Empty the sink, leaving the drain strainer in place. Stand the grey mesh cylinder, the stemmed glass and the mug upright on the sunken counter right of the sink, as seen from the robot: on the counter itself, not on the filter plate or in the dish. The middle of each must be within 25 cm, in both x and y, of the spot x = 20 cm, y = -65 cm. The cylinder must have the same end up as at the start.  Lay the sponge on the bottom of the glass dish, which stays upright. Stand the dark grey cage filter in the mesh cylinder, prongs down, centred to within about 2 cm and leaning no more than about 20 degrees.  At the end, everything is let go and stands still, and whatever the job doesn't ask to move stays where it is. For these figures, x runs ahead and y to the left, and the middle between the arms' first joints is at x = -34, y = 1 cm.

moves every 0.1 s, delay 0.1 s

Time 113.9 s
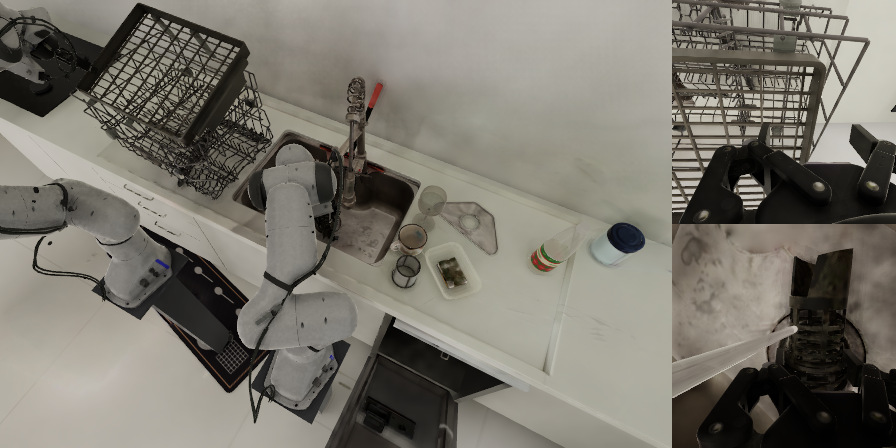C560 R489840451533594489407531482066e473687387 L308685495521587545411498546089e317626348

R492427500508503486490
R491425496508504485490
R495427492508505484490
R499422489510506481490
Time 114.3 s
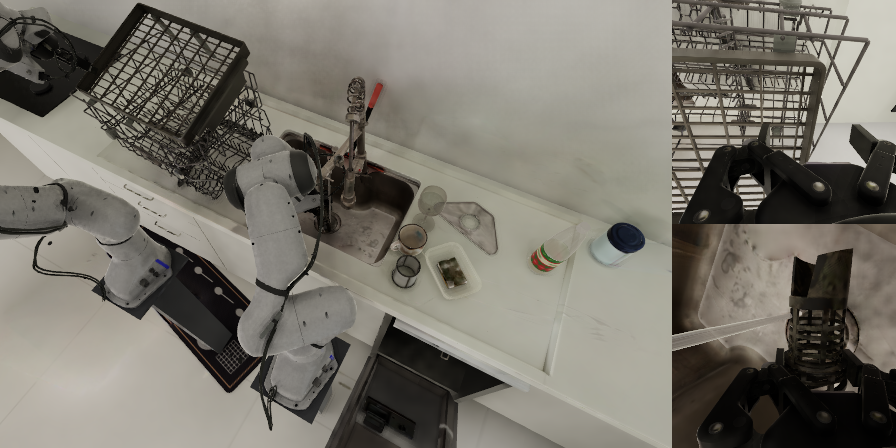C560 R486821454547588497412546491066e460673381 L308685495521587545411498546089e317626348

R499417486511506479490
R498414478512506477490
R497414470513505476490
R499417460513504476490
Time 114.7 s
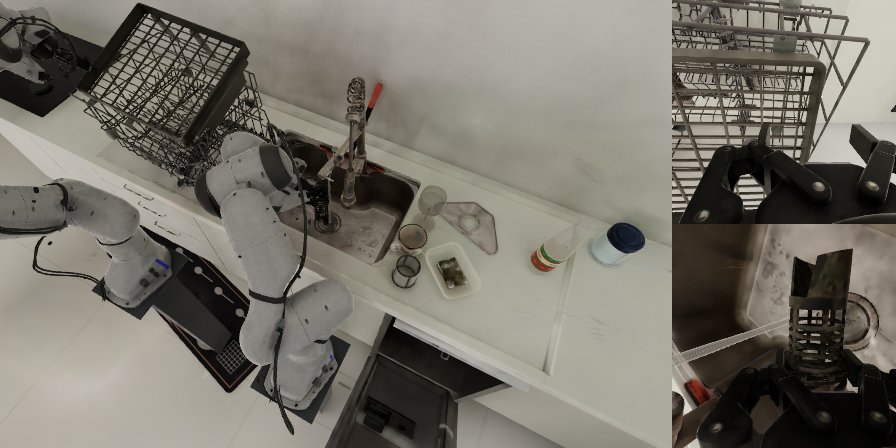C560 R486804453561579503421561502066e449664374 L308685495521587545411498546089e317626348

R500421453514504476490
R503425445514503476490
R504429440514502476490
R505435438513501478490
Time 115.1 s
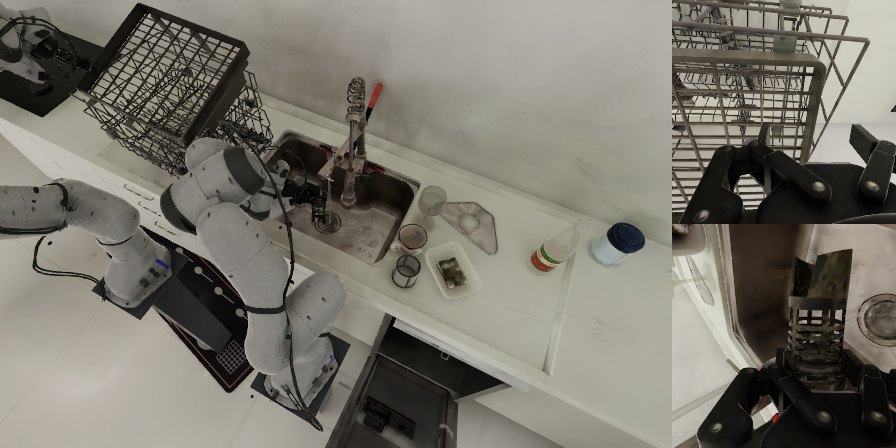C560 R485784442579560511439578516066e438653360 L308685495521587545411498546089e317626348

R506440438512500480490
R509441438512501480490
R513440437513502479490
R519438438515503479490
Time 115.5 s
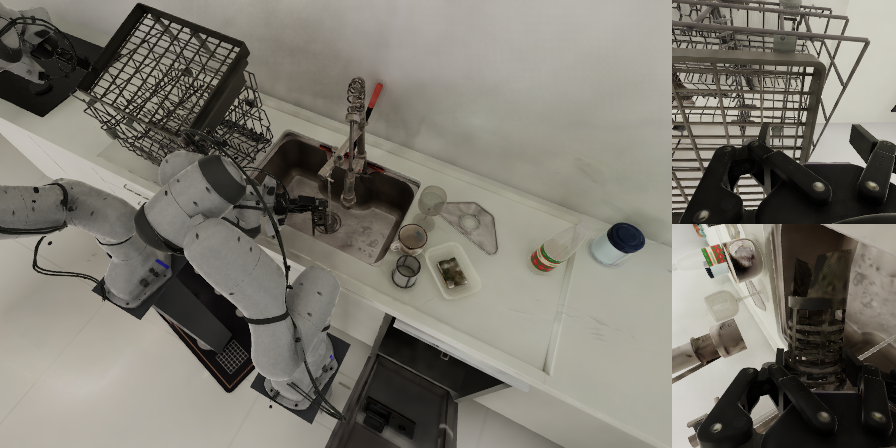C560 R488766422592535516461587530066e432644345 L308685495521587545411498546089e317626348

R523438440516504480490
R529438445517505481490
R533439449518507482490
R538440454518508484490e528474487
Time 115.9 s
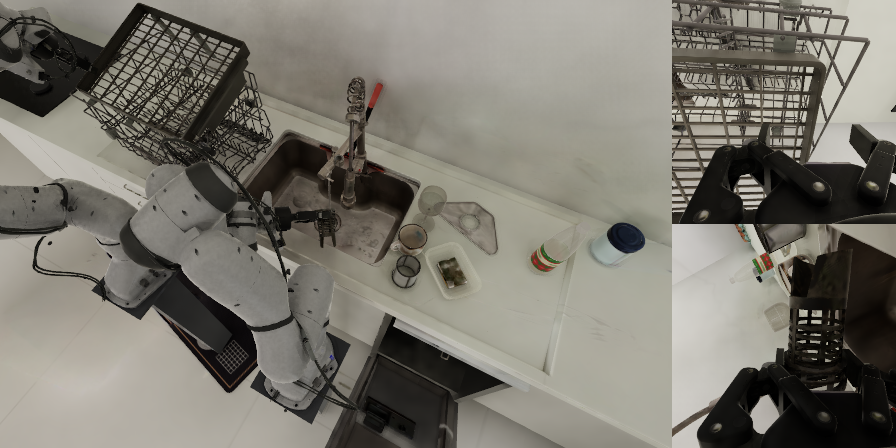C560 R496751404598511514483587547066e432639336 L308685495521587545411498546089e317626348

R541442458518509485490e532475492
R544445463519510487490
R546448467519511489490
R543454473517511491490
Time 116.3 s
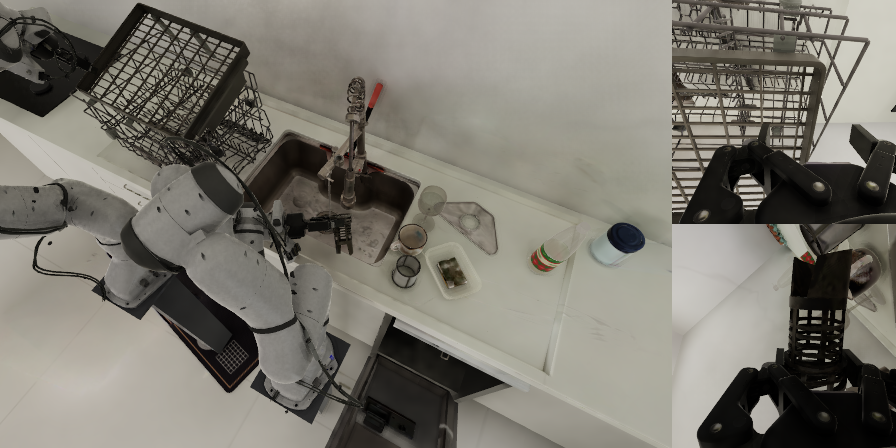C560 R507738392600494506501578562066e435635333 L308685495521587545411498546089e317626348

R539459478515510493490
R535464482514509494490
R534466483514509494490
R535468484514509495490
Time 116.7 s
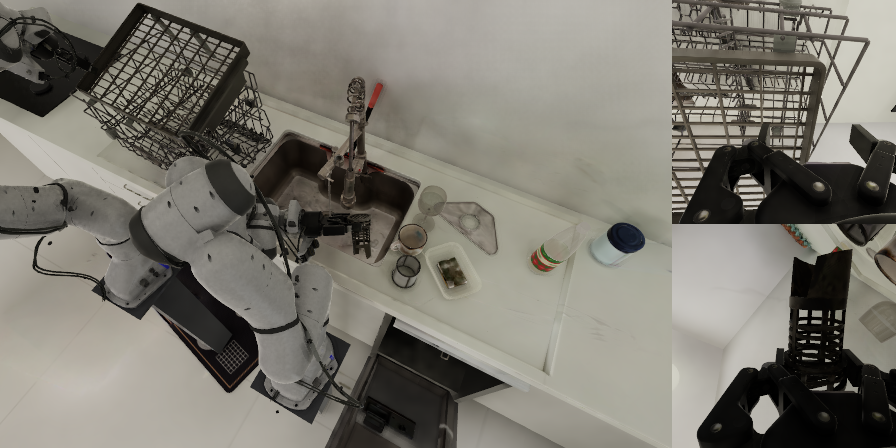C560 R521726383598484491518563575066e441632334 L308685495521587545411498546089e317626348

R536469484515509495490
R537470483515510495490
R538472483516510496490
R539474482517510497490e551480499
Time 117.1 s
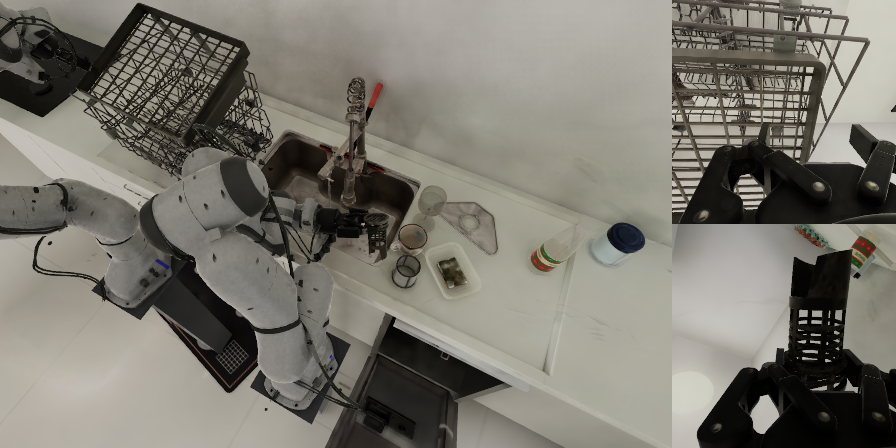C560 R532718377595480478529549582066e447629335 L308685495521587545411498546089e317626348

R540476482518510497490e555479497
R541483481520510499490
R542488481522510500490
R537498485523508503490
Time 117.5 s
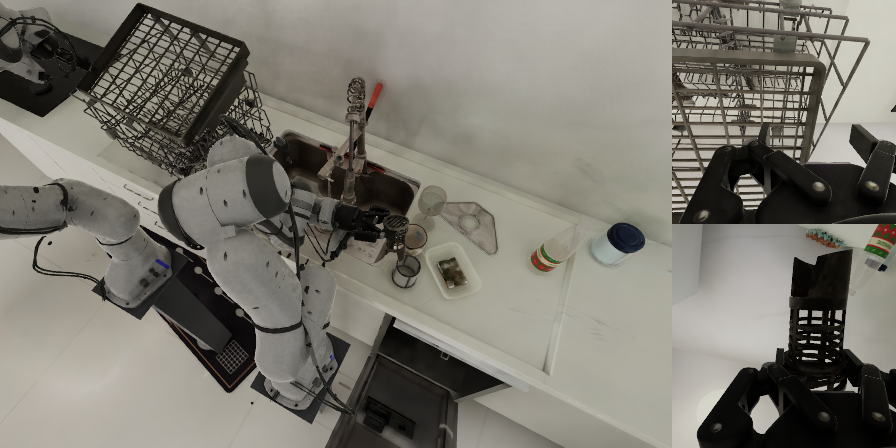C560 R545713371592481465539532586066e456626336 L308685495521587545411498546089e317626348

R531507489523506505490
R526520494524504508490
R523530497524502509490
R519534499520501508490
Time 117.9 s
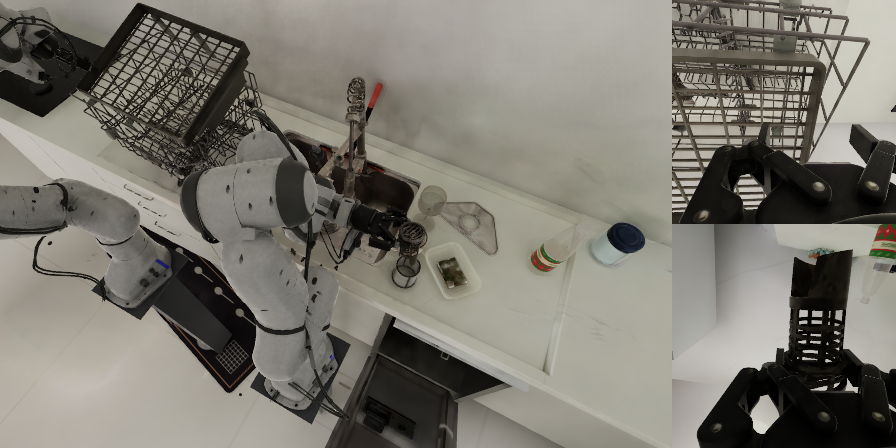C560 R554717366589494456545513588066e466623335 L308685495521587545411498546089e317626348

R516533500515501506490
R512528501511500504490
R509516502506500501490
R505512504
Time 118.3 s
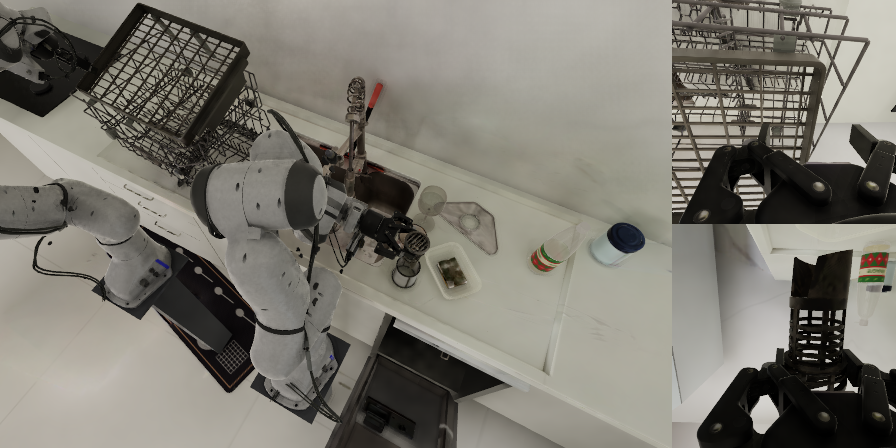C560 R558728365589508454546501589066e469622335 L308685495521587545411498546089e317626348

R503511505
R501511505
R501509504
R501508504
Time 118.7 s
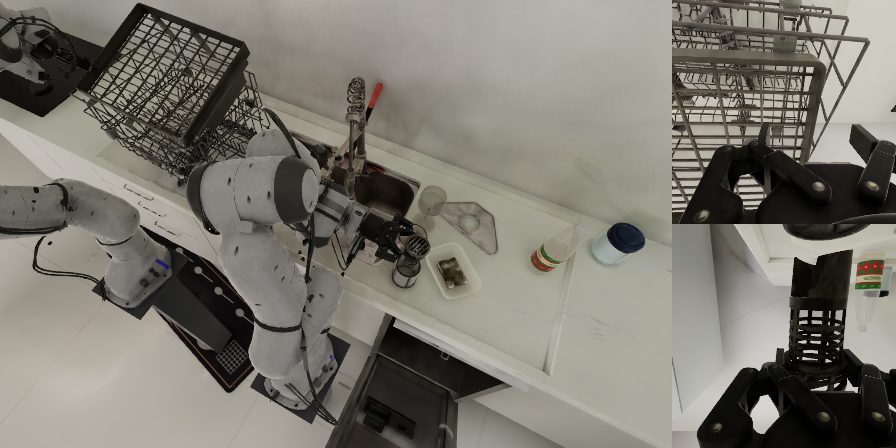C560 R559732365589510455545499589066e466624338 L308685495521587545411498546089e317626348

R502507504
R502507505e479514517
R502507505e479515516
R502504506
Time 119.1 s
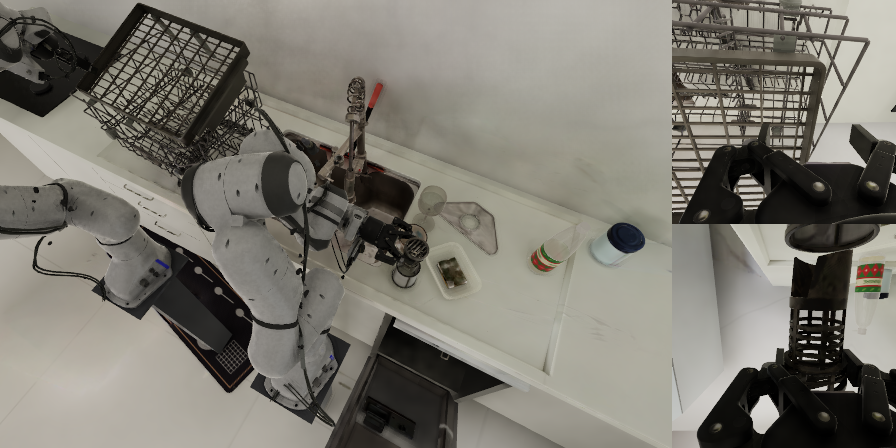C560 R559735364589510455545499589066e461627342 L308685495521587545411498546089e317626348

R501500507
R501498508
R500497508
R499497508
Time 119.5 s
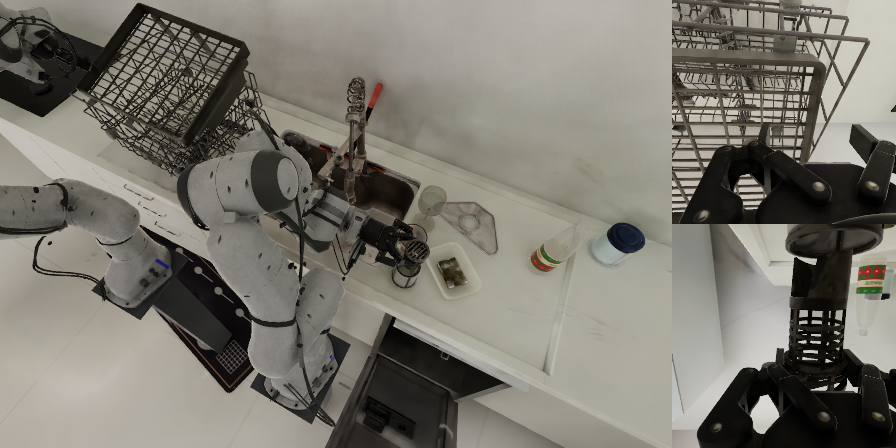C560 R559736364589509455545499589066e458629345 L308685495521587545411498546089e317626348

R499497508
R499498507
R499498504
R500498501
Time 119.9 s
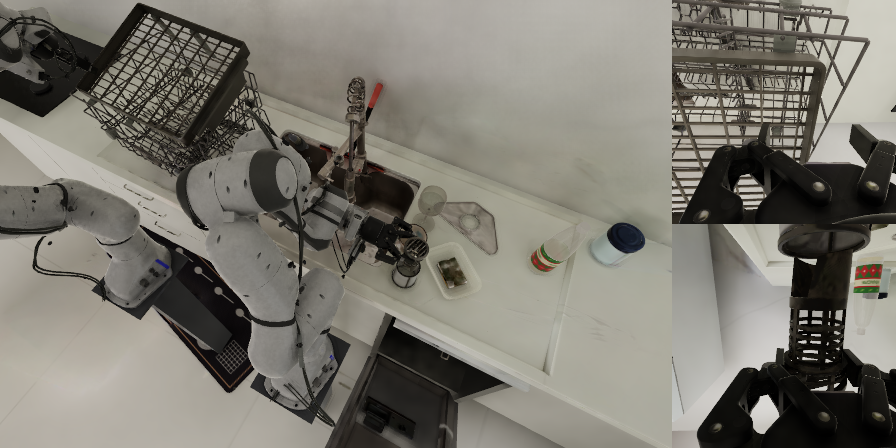C560 R559736366589509455545498589066e457630345 L308685495521587545411498546089e317626348

R501498499
R501498498
R501498498
R500498499
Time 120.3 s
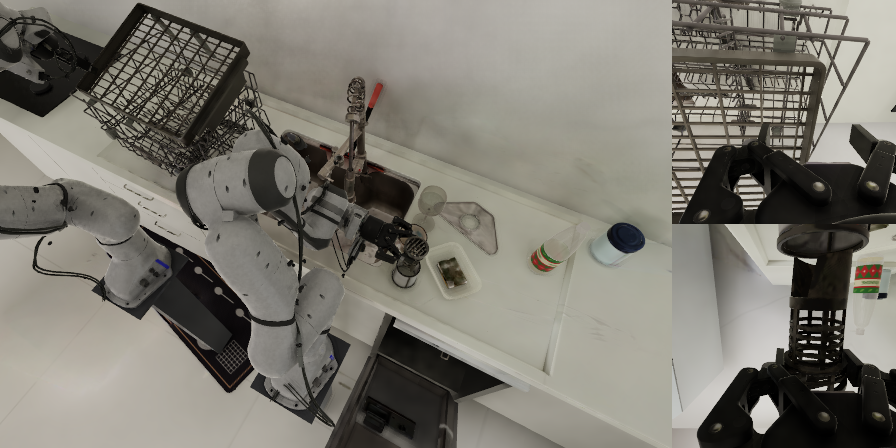C560 R559736366589508455545499589066e457630346 L308685495521587545411498546089e317626348

hold
hold
hold
hold
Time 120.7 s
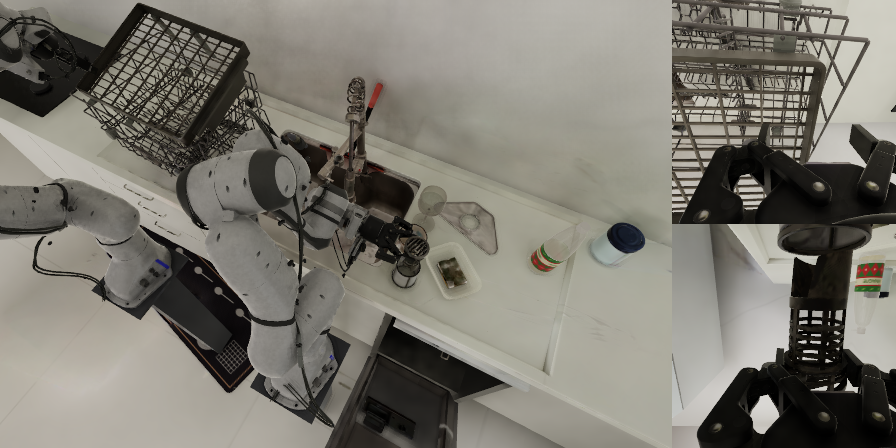C560 R559736366589507455546500589066e457630346 L308685495521587545411498546089e317626348

R500506501
R501512502
R501518501
R502523501
R503530501e471532527
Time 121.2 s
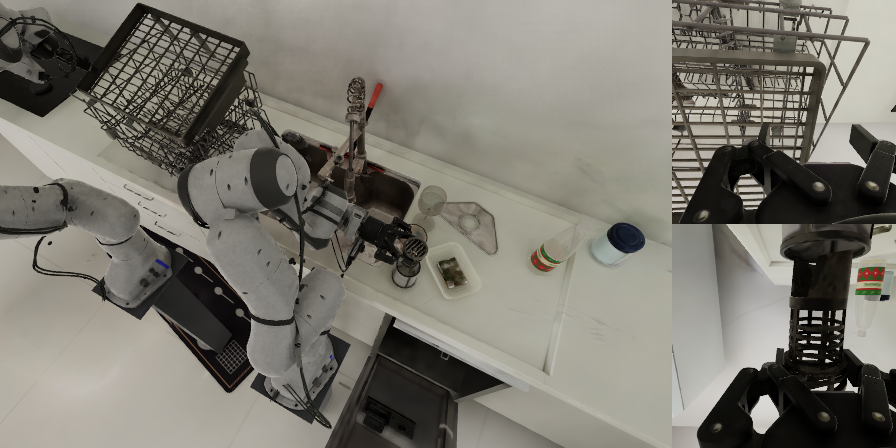C560 R558738365588508454546501589066e456632348 L308685495521587545411498546089e317626348

R504534502e466539532
R504535502
R505533503500498497490
R506530503501498497490
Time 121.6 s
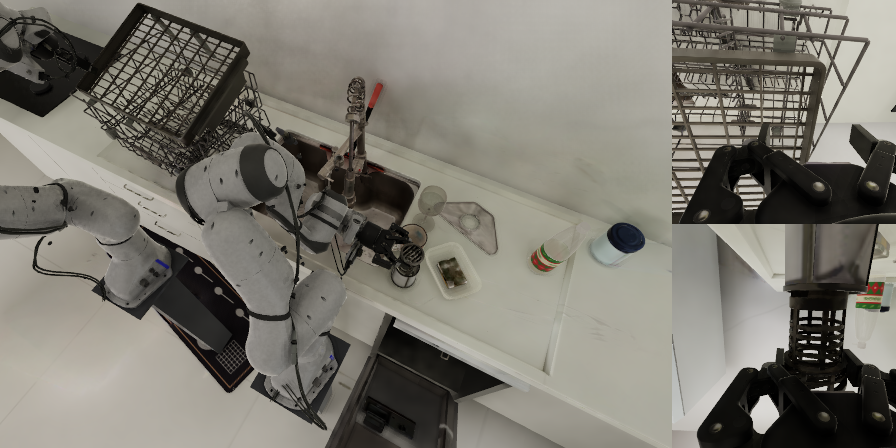C560 R557747365588510453547502588066e451638354 L308685495521587545411498546089e317626348

R507522502501498498490e470537519
R507518502e470535514
R506515502
R505512504
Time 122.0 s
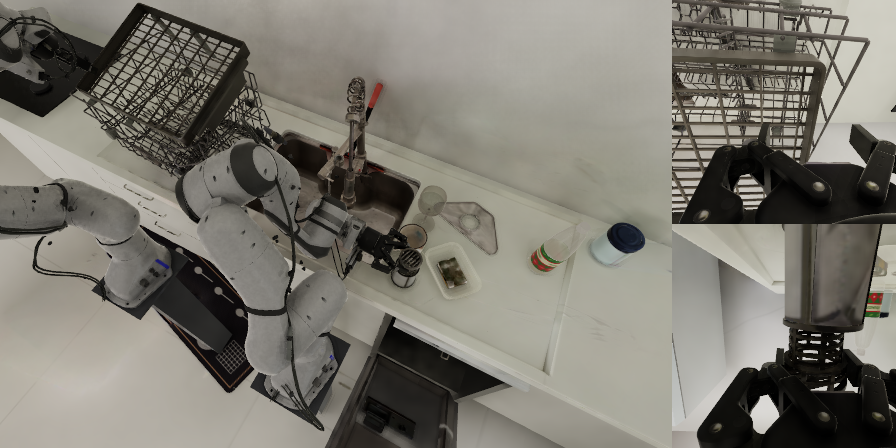C560 R557753365588509453547501588066e446646359 L308685495521587545411498546089e317626348

R505510504
R504511503e473529505
R503512503e472531504
R504511503
